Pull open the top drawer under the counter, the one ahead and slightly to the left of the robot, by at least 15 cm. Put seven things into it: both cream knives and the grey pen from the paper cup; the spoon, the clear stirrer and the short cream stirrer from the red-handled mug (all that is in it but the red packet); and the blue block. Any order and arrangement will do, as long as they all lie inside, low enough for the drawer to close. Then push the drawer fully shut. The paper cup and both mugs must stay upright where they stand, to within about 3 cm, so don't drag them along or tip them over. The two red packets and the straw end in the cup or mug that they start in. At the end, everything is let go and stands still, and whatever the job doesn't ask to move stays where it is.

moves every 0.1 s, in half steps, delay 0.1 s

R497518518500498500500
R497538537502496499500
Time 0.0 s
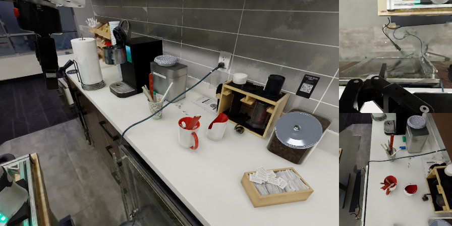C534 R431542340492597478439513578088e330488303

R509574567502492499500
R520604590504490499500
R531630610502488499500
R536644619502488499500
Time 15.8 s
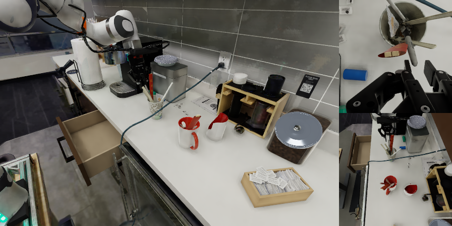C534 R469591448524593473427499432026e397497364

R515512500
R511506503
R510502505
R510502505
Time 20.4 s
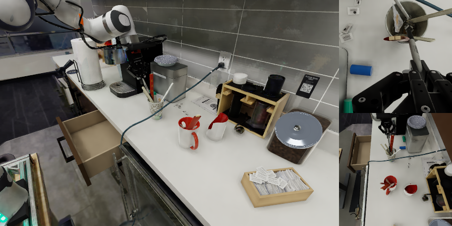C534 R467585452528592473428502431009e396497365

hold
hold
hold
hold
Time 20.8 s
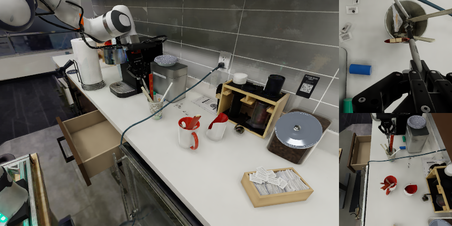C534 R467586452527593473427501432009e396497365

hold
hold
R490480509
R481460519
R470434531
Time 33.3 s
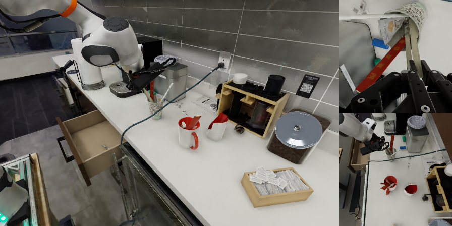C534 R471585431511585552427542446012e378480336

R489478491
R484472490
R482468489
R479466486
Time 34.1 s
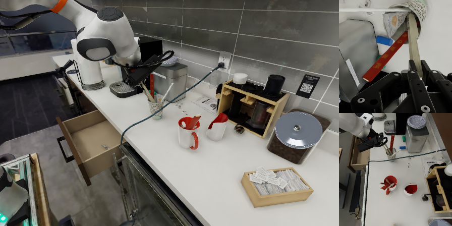C534 R470579431513585552428544446012e376479331

R482494485
R485498486
R487500487
R487498487
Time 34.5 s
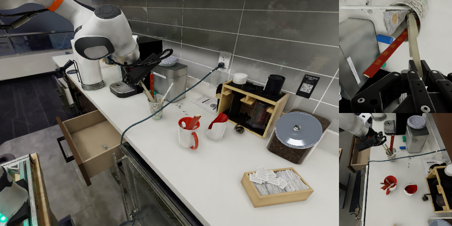C534 R469578430513585552428544447012e375479330

R490498489
R491496492
R495498497
hold
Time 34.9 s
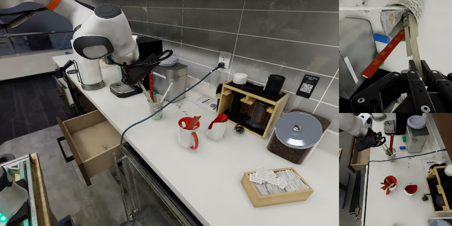C534 R467577429511585552427542446012e374479329

hold
hold
hold
hold
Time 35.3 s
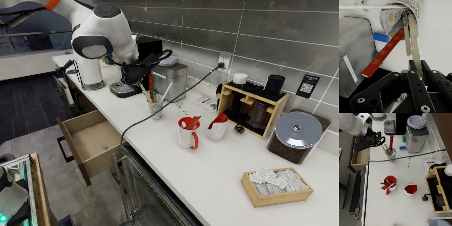C534 R467577429511585552427542446012e374479328

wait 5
R493480498
R483458493
R469426489
R457398484500502500490
R418424501483506493490
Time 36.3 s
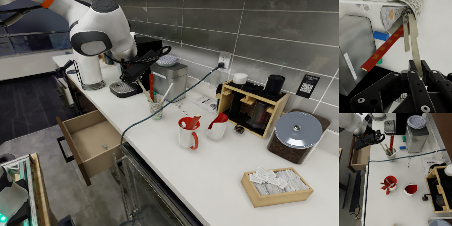C534 R465571428511585551429542444012e370478326

R383462516467510488490
R346508539452514482490
R325540550443516478490
R323554550440518475490
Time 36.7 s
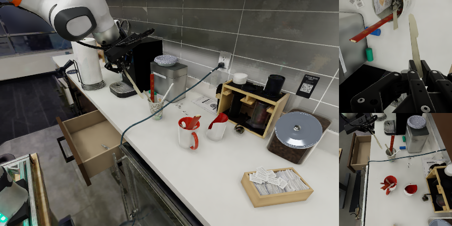C534 R445568433519593531430535437012e362478323

R332558547438520471490
R349572540441520473490
R362586540441520475490
R385618528449518479490
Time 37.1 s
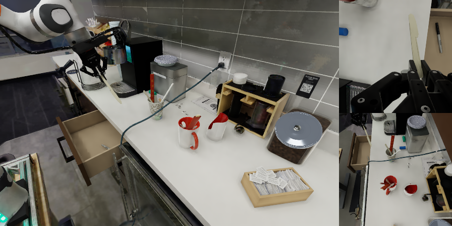C534 R417579436535594496430523432012e360479332

R403644519452516482490
R427668500463514489490
R443682487468512491490
R457690472475510495490
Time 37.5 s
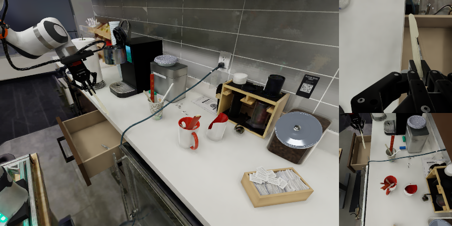C534 R404601434543586473429514432012e369482348

R465690463477508495490
R465690457479508494490
R466688454479506494490
R473682467477506493490
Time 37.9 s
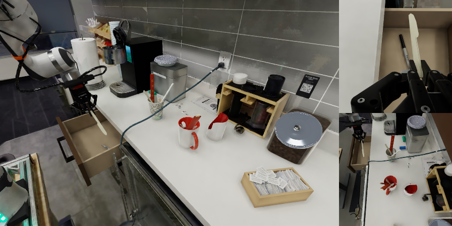C534 R401628426544581462427508432012e380491365

R477676482474508491490
R485662500474508491490
R490652514474510491490
R493628519482508491490
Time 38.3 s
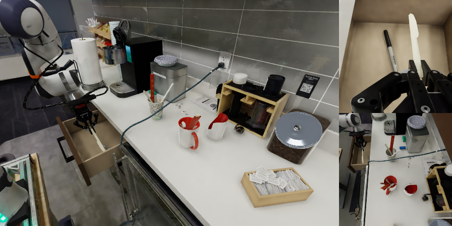C534 R399651421545574450425500433012e387506380

R494606521489506491490
R495568518494504494490
R497534516498502494490
R497512516500500494522
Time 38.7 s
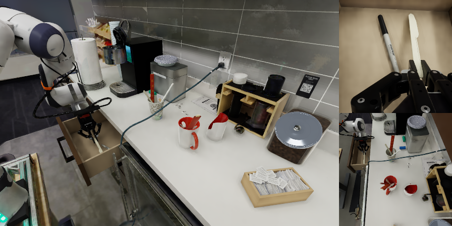C534 R398664421544571445424497435012e390518389

R498500513502500493522
R497498509500500494522
R496500508500500494512
R496502506
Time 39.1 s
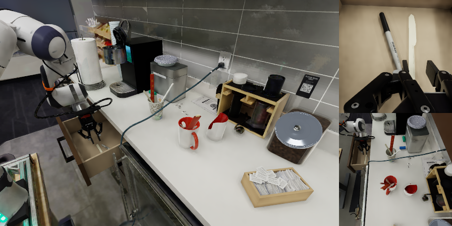C534 R399663423545571445424498435034e389520390

R497504503
R498504501
R499504498
hold
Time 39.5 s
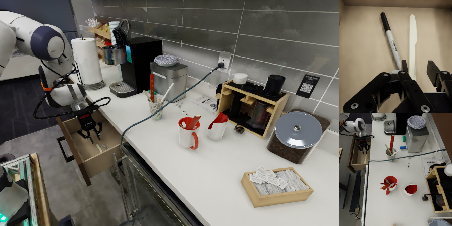C534 R398664423547570446424500435034e388520391

hold
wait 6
R497476499504498507500
R497452499510496511500
R497406499517492522500
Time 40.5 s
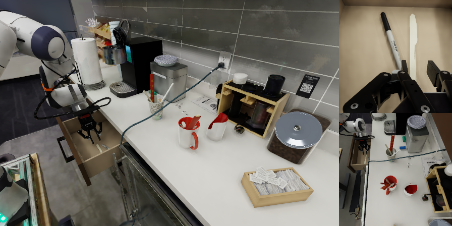C534 R398663424546570446424500435034e388517389

R499366496525486532500
R503322491534482540500
R507294483539478542500
R536288482541476542500
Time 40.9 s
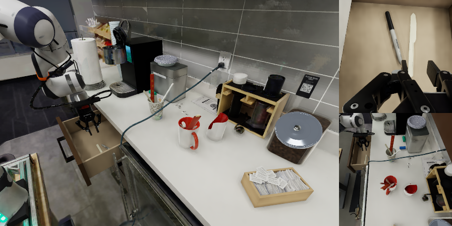C534 R397645428533584458427495432034e387502375

R562292482544474538500
R604326492543476535500
R636358505541476529500
R659392516540478525490
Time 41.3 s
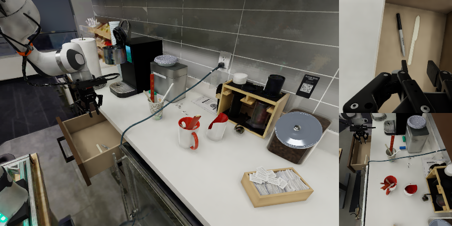C534 R408617430517596479435495425034e378484352

R667416528540478525490
R667420530543476528493
R665412535545476530500
R658392529552472532500
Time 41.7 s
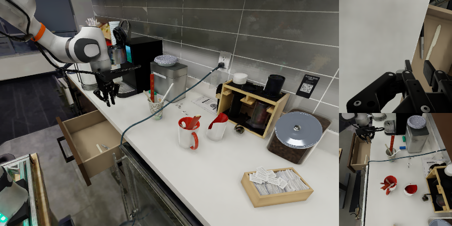C534 R433604433503600499441501419024e377482344

R652376523559470534500
R638368510562468535500
R632366504562466535500
R614402510556470530500
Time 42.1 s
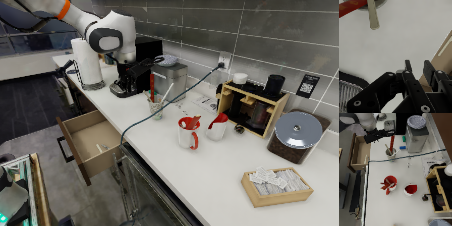C534 R454586433483595527450515415024e382482342

R602440518548472526500
R574496527535480518500
R550534532523484512500
R528538529513490506500
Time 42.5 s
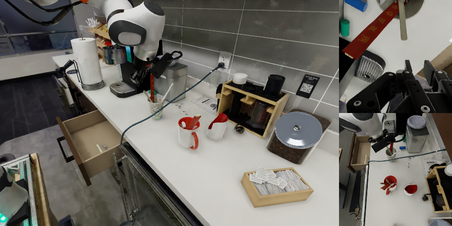C534 R466580434470586542456526414024e390485342

R514522523507492502500
R511502515506496500500
R507490510506496498500
R506488506506498498500
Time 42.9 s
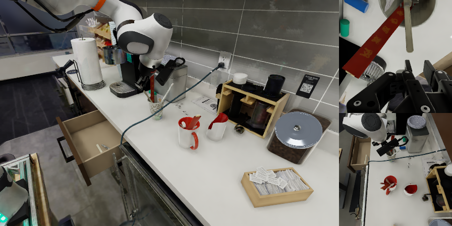C534 R467584436468585542457527414024e396487343

R506492504506498498500
R505494503
hold
hold
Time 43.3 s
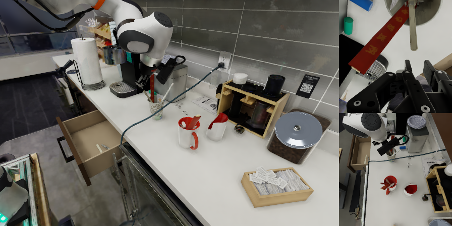C534 R467582437468584544458529414024e396487343

R503502497
R503502495
R501502497
hold
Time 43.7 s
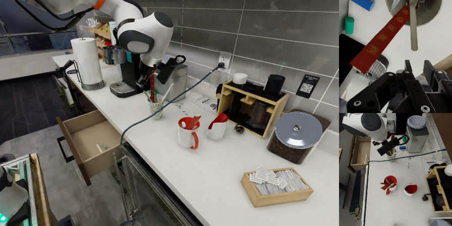C534 R468582437468584544458529414024e396488344

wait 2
R501516504
R502530508
R504542511
R507550517
R509550520
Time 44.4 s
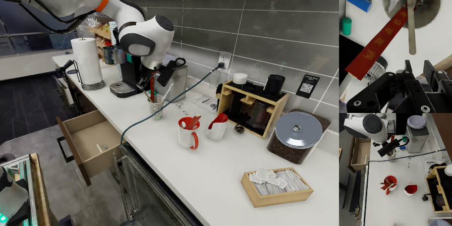C534 R468586437466583544458528414024e398489344

R509548522
R507540523
R507534523
R506522519
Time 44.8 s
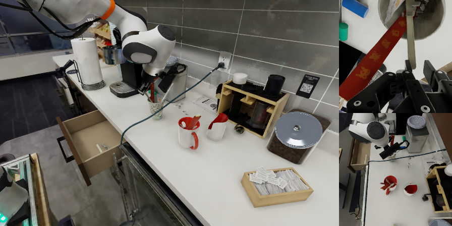C534 R468593438466583544458528414024e401490345

R505512517
R507506515502500493500
R507502515502500493500
R504502513
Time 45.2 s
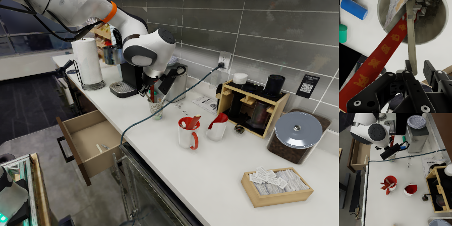C534 R469594439467583544458529414024e401491346

R502502512
R500502506
hold
hold
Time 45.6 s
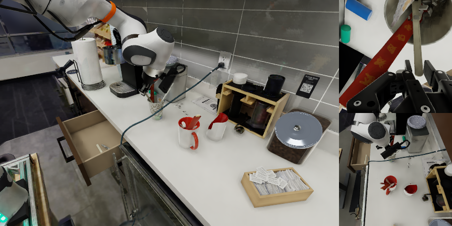C534 R469594441468584544459530414024e401491346

R501502497
hold
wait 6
R499500496498500501476
R499500496498500501476
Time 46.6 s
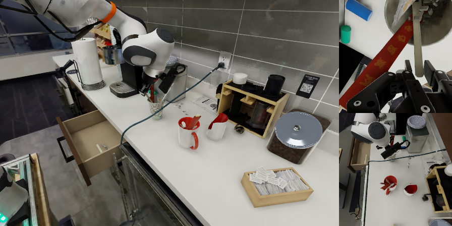C534 R469594441469584544459530414021e401491346

R499500496498500501479
R499500496498500501488
R499500496498500501488
R499500496498500501488
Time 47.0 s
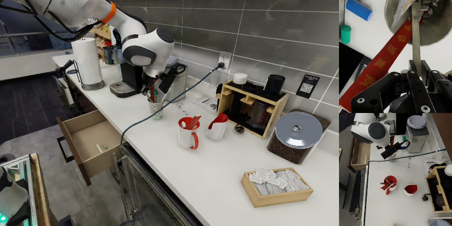C534 R469594441469584544459530414013e401491346

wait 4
R497494497496496501490
R492488496496492499490
R491482497494488500490
R489476499492486501490
R488470502491484499490
R489466506491484499490
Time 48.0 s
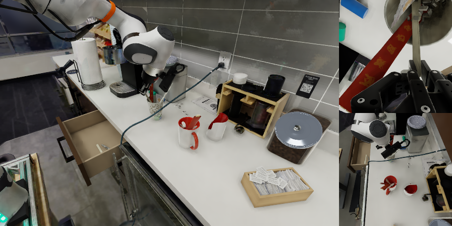C534 R468593439466585540464527411013e401491347

R488464508493488498490
R487462506496490499490
R485460505497494499490
R484458503
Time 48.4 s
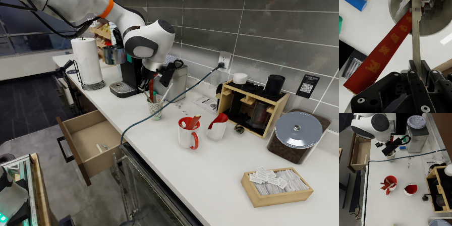C534 R466589439464586536468525409013e400491347

R482456502
R479456500
R477456501
R477456501
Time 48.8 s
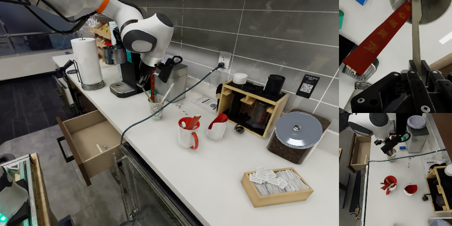C534 R465584439465586536469525408013e398489346

R475458500
R475458500
R472460498
R472460498
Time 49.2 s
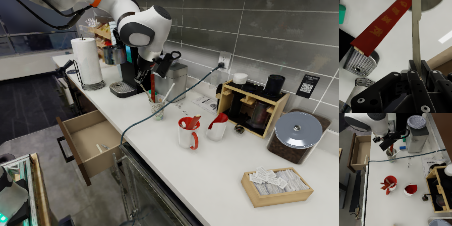C534 R463579439465587535469525408013e395488345

R475470500
R479480500
R484488501
R486492502
